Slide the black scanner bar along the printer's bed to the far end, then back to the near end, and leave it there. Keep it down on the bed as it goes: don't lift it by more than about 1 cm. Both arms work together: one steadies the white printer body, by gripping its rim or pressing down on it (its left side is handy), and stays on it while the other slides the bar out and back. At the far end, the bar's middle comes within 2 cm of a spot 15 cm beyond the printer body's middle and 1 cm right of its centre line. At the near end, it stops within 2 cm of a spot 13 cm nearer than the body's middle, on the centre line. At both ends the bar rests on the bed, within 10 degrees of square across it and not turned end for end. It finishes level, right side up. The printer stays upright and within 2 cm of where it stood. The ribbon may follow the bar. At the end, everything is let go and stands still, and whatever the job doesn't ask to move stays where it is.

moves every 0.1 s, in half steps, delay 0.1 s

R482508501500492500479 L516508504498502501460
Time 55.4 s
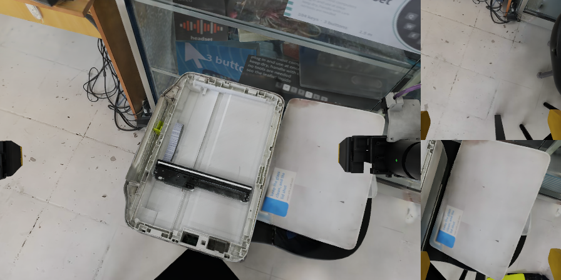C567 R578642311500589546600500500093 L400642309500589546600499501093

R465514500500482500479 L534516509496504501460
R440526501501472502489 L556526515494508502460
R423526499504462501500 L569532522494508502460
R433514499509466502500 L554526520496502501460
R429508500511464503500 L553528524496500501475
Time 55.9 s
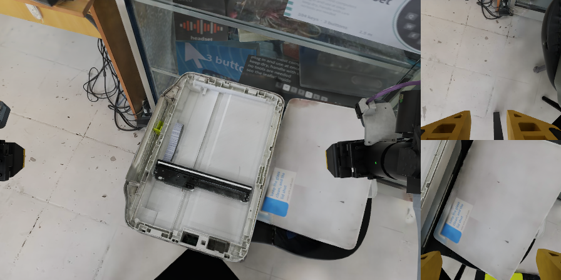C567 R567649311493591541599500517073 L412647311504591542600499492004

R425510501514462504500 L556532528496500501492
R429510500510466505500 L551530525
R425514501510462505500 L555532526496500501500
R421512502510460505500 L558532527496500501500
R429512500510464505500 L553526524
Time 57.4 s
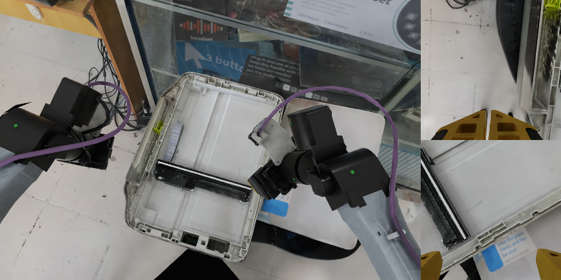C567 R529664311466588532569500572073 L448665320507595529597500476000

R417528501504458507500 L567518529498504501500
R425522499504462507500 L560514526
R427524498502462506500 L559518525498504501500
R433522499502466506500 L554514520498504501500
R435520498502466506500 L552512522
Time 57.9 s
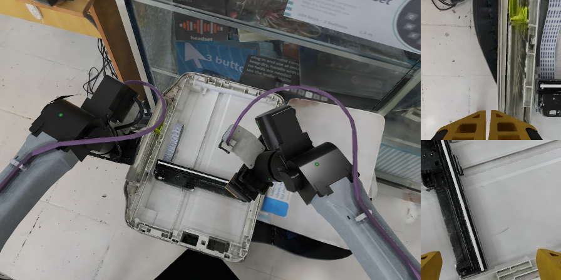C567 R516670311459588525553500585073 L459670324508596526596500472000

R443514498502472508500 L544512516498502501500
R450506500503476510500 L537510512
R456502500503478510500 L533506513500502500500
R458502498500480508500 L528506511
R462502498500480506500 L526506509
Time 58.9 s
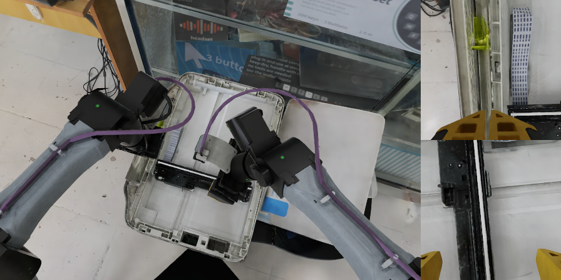C567 R506676311455588516536501593073 L469674328509597524595499468000

R476484503503490510500 L510504497
R477482500503492510500 L508502498
R481482499502492508500 L508502498
R481482499502492508500 L508502498
R481482499502492508500 L508500498
R481482499502492508500 L506502498
R481484499500494508500 L506502498
R481484499500494508500 L506502498
R481482499500494508500 L508502498
R481482499500494508500 L508502498
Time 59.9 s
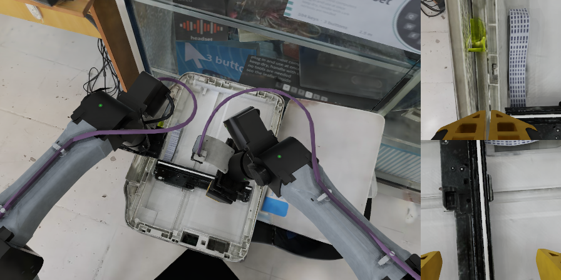C567 R505676311455588516535500594073 L470674328509597524595499468000

R481484499500494508500 L505502496
R481482499500494508500 L503502497
R482482501500494508500 L503502497
R481482499500494508500 L503502497
R481484499500494508500 L503502497
R483484499500494508500 L503502497
R483484499500494508500 L501502496
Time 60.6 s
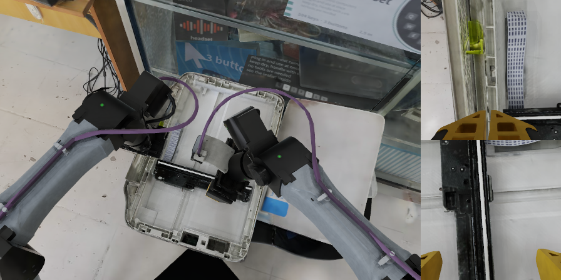C567 R505676311455588516535500594073 L471674328509597524595499468000

R483484499500494508500 L498502494
R483484499500494508500 L497500497
R484484501502494508500
R484486501502494506500
R488488501501496504500 L497502497
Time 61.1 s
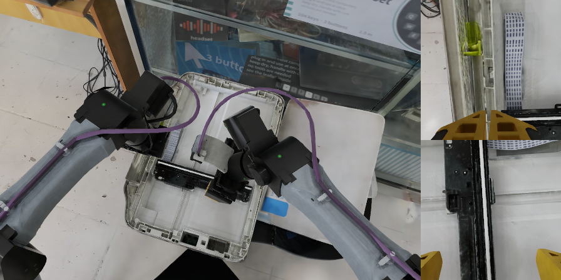C567 R504675311453587516534501594073 L471674328509597524595499468000

R490492501 L497502497
R494494500
R494498500
R496498499
R490506493 L495510491
R483514486 L494518485
R480530481501496502500 L491528478
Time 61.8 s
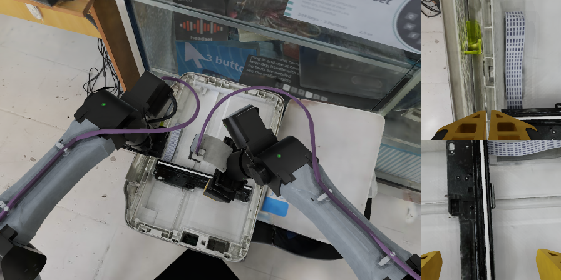C567 R503674311451586516532500595073 L470675327508597522595500468000

R483544478 L491528476
R493550481 L496510487507500496500
R497542490 L501494496512500492500
R500500500500500500500 L500500500500500500500
R500500500 L500500500
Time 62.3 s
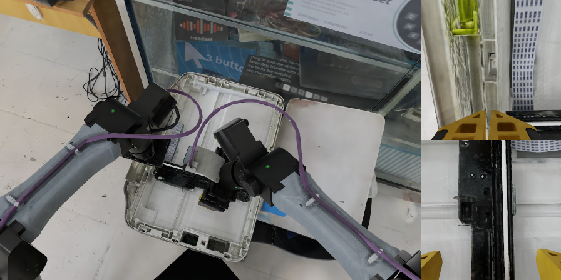C567 R500682307451586514529501596073 L469682324505598519595501468000

R500496500
hold
R503502497 L496502495
R501502498 L497500497
R501502498
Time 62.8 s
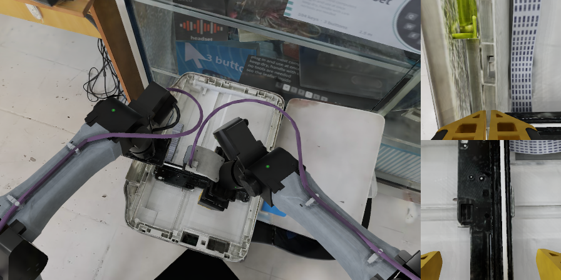C567 R500681308451586514529501596073 L469682325505598518595501468000

R503502497
hold
R503508497 L499502498
R503516495498502499500 L499506498
R505522494 L500510500
R505530494498504499500 L500512500
R507532494 L500516500
R505528494 L498520499
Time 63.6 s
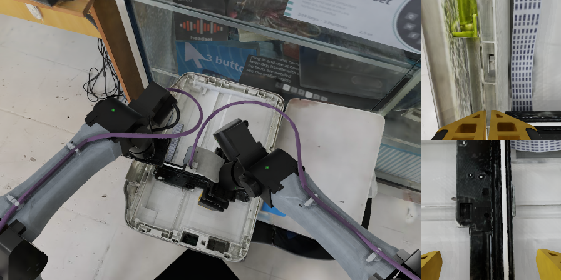C567 R500683307451586514529501596073 L469681325505598518595501468000

R503522497 L497520497
R503522497 L499518498
R505522496498504499471 L499518498
R505520494498504499471 L498516499
R509518508497504497485 L498518499
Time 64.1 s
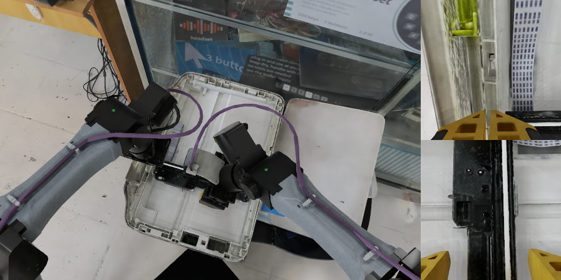C567 R500685308450586515530500596045 L469682324504598517595501468000

R514514519 L499518498
R521512544499504496500 L499516498
R527506565501504498500 L498516499
R532496582508502498500 L499518498
R535498586508500498500 L499518498
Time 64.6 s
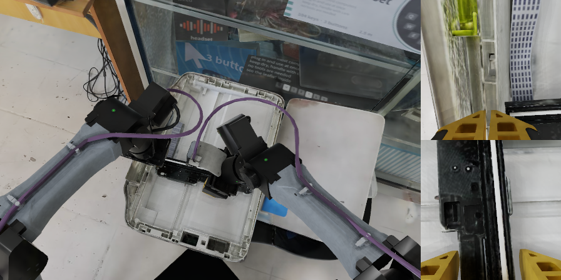C567 R504686318452586518533499595044 L469682324504598517595501468000

R531498572507498496500 L498516499
R531500570507498496500 L499518498
R533502570507498494500 L499516498
R532502568505498494500 L499518498
R535504571505500494500 L499518498
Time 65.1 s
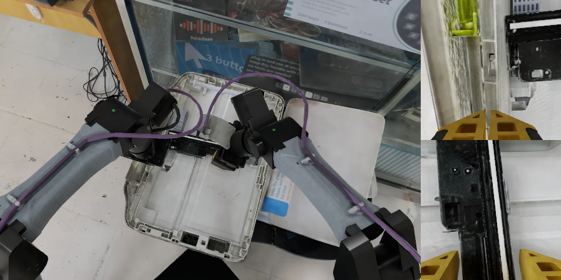C567 R508686333453585523533492594044 L469682324504598517595501468000

R538506572505500494500 L498516499
R536506567505498494500 L499516498
R536508567505498494500 L499518498
R534508559503498495500 L499518498
R530508552503500495500 L499516498
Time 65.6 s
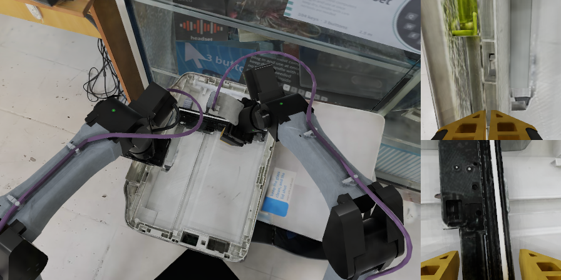C567 R513685348455584529534486593044 L469682324504598517595501468000

R527508542 L498516499
R520508525 L499516498
R519508522 L499516498
R518510518497500497500 L499518498
R518510520 L498516499
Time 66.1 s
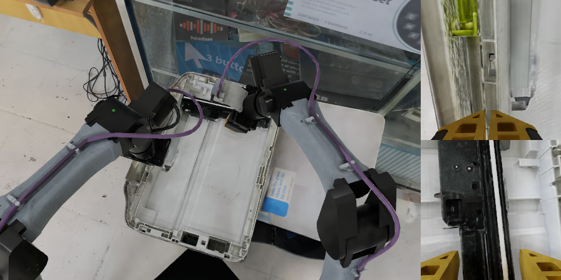C567 R516685355455584531533483593044 L469682324504598517595501468000

R520512517 L498518499
R519510515497500497500 L499518498
R519510515 L499516498
R519510515 L499516498
R519510515498502499500 L499516498
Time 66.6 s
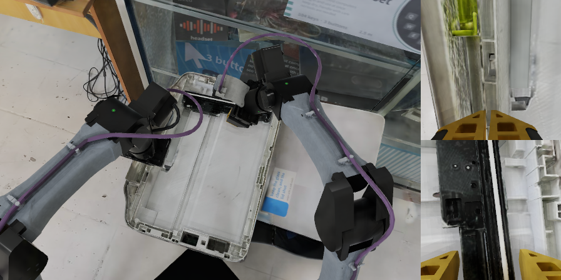C567 R517685358456584531533482593044 L469682324504598517595501468000

R515510510 L498518499
R514510506 L499518498
R512510505 L498516499
R512510505 L498516499
R510510505 L499518498
R512510505 L499516498
R510510505 L499516498
R509508504 L499516498
R509508504 L499516498
R507510504 L499518498
R507510504 L499516498
R509508504 L499516498
R509508504 L498518499
R507508504 L498516499
R509508504 L499516498
R509508504 L499516498
R507508504 L499516498
R507510504 L498516499
R509508504 L498516499
R509508504 L499516498
R507508504 L498518499
R507510504 L499516498
R509510504 L499516498
R509508504 L499518498
R507508504 L499516498
R504512493496500499500 L498516499
R498514480493498498500 L499516498
R490514457487494499500 L499516498
R481512433482492501500 L498516499
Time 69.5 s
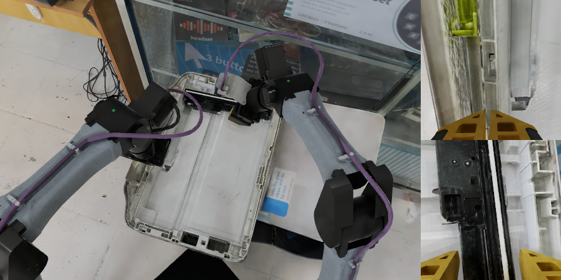C567 R518686359456584531533483593044 L469682324504598517595501468000

R473510408476492503500 L499516498
R465506385472490504500 L499516498
R463504386470492505500 L498516499
R464502381471496506500 L498516499
R467500380473498506500 L498518499
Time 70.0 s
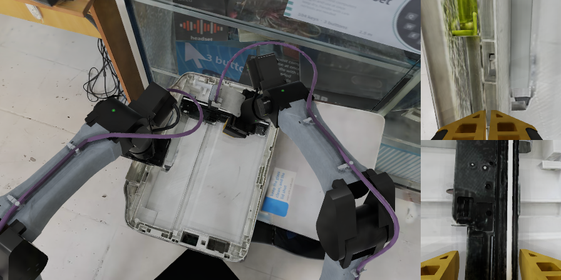C567 R512686348453585523528490595044 L469682324504598517595501468000

R473498387474500505500 L499516498
R472496389480502504500 L499516498
R474496389484502503500 L499516498
R481494397488504501500 L498516499
R478494402492504500500 L498516499
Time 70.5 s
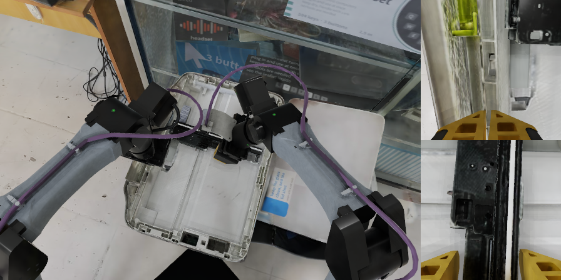C567 R506687327451586513526500596044 L469682324504598517595501468000

R478492409496506501500 L499516498
R483490420498506501500 L499516498
R482490418498506501500 L498516499
R482490418498508499500 L498516499
R486492423498508499500 L499516498
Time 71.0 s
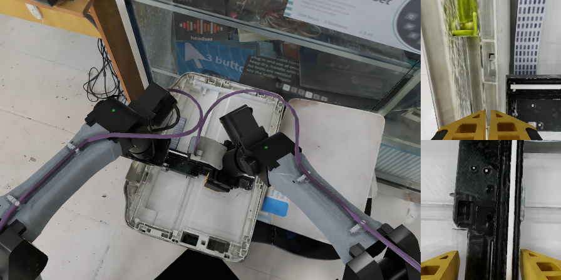C567 R501686312450586511525502597044 L469682324504598517595501468000

R485490427494506502500 L499516498
R490490438492506502500 L499516498
R493494446490508503500 L498516499
R495494447490506503500 L498516499
R497494453490504503500 L499516498
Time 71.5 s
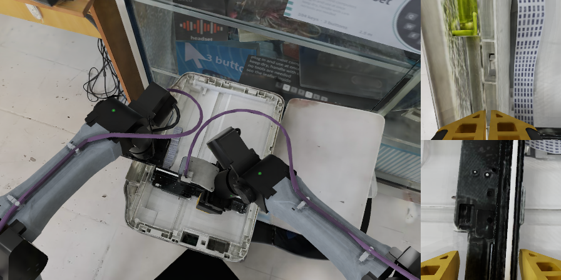C567 R497686300450586507525507596044 L469682324504598517595501468000

R498494459493504504500 L499516498
R499494461493504504500 L499516498
R501496460493502504500 L499516498
R498494463493502504500 L498516499
R498492463493502504500 L498518499
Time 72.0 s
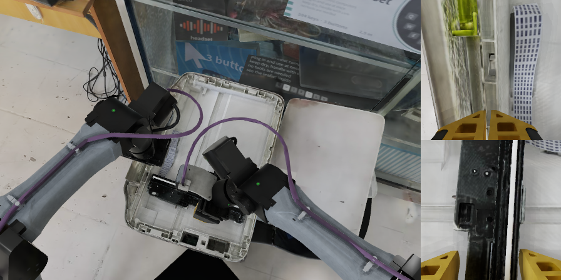C567 R496686297449586505526509596044 L469682324504598517595501468000

R498492463493500504500 L499516498
R501494466493500504500 L499516498
R503494474495500504500 L498518499
R505494476 L498516499
R504494478 L499516498
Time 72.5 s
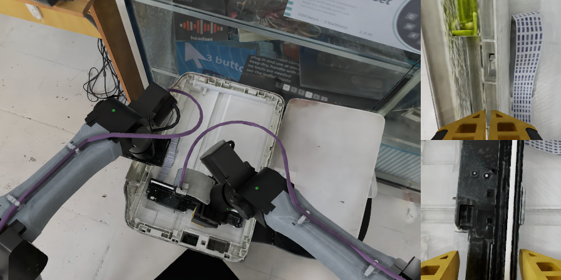C567 R495685295449586504526511596044 L469682324504598517595501468000

R504494478 L499516498
R504494478 L499518498
R504494478 L499516498
R504494478 L499516498
R505496482 L499516498
R503498489 L498516499
R502502493 L499516498
R503502495 L499516498
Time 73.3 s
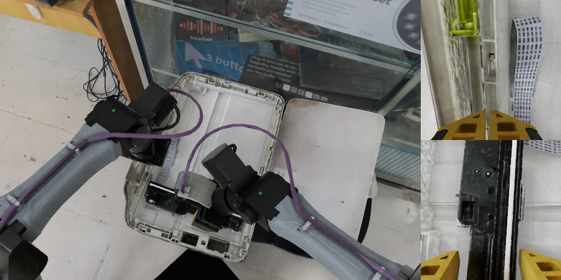C567 R495684293447585504526512596044 L469682324504598517595501468000

R503502495 L499518498
R503502495 L499516498
R503504495 L498516499
R503502497 L498516499
R503502497 L499516498
R503502497 L499516498
R503502497 L499516498
R503502497 L498516499
R503502497 L499516498
R503502497 L499516498
R503502497 L498516499
R503502497 L499516498
R501502498 L499516498
R502502499 L499516498
R502502499 L499516498
R503498503499500498512 L498518499
R504494507499500498512 L498516499
R504478507499502498507 L499500498
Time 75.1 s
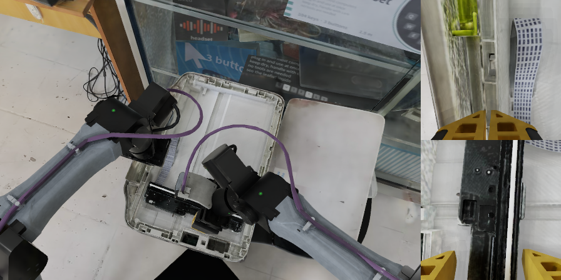C567 R496685291448585502526514596056 L469682324504598517595501468000

R501460510 L499484498
R503432510 L494458500
R505408511 L489430505
R524400503505500503537 L471412508502500499540
R543398496502500501537 L452412506498500501540
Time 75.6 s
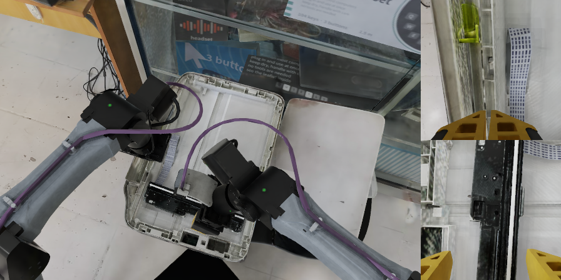C567 R496674291447585502526514596073 L470673326507598521595500468013

R565412487502500499520 L427428507495502504540
R576424482 L410440512491502505540
R556454484 L432468503492504507540
R531474491 L462488492491506505527
R510488499501494498500 L487502485490508503511
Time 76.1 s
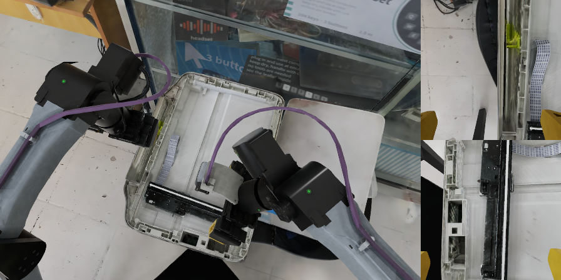C567 R507662288447585503528514595093 L458661330504598521596502472088

R504490507 L495502489494508500500
R501488510 L498500494496506499500
R499488513 L499500496498506499500
R498486515 L499500496498504499500
R498486515 L499498496
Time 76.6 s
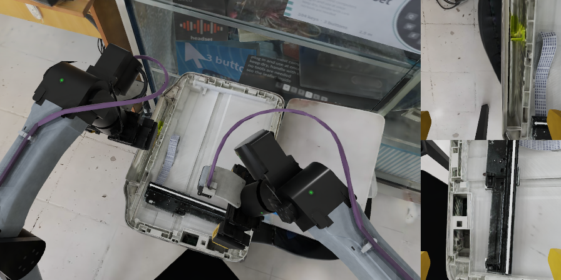C567 R507662287448585501527515595093 L457661329503598520595503470092

R498486515 L499498496
R498486515 L499498496
R498486515 L499498496
R498490515 L499498496
R499498511
R500504506
R499506504
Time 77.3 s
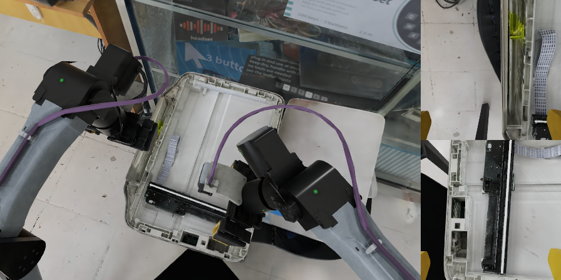C567 R507660289447585503525513596093 L458662329504598519595502469092

R499506504
R499506504
R499506504
R499506504
R499504504
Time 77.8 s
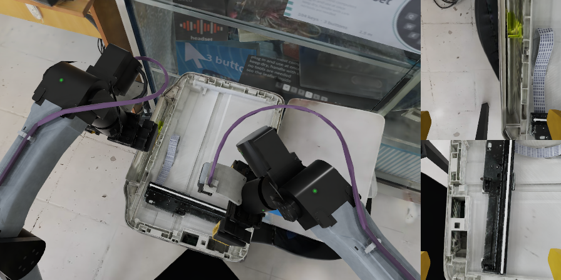C567 R507660289447585503526513596093 L458661328505598519595502468092

hold
hold
hold
hold
hold
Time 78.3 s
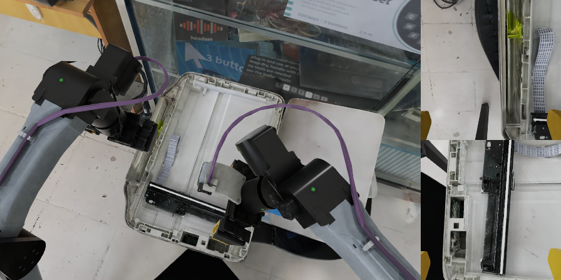C567 R507661289447585503526513596093 L458661328505598519595502468092

hold
hold
hold
hold
hold
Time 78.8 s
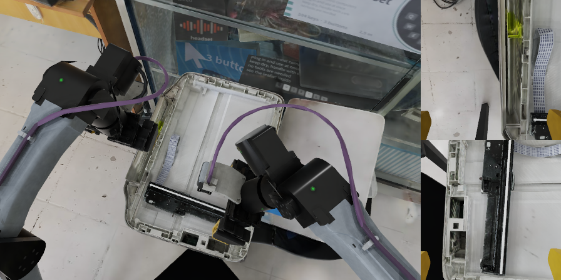C567 R507661289447585503526513596093 L458661328505598519595502468092

hold
hold
hold
hold
hold
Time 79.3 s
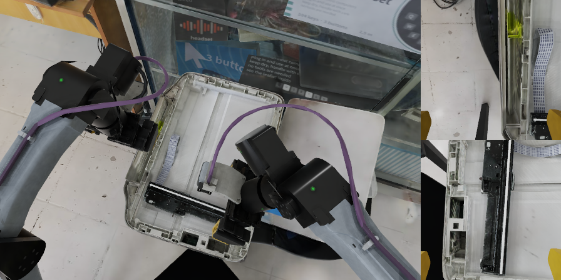C567 R507661289447585503526513596093 L458661328505598519595502468092

done
